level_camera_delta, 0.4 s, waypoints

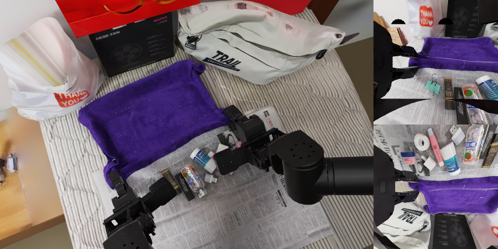R 120 924 297, -27 78 56, -34 -62 71, 29. L -193 924 117, -38 74 55, 41 67 -62, 31. Camera 961, -1 96 29, 100 1 0

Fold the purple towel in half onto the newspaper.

R500502498500500500482 L500501500500499500481
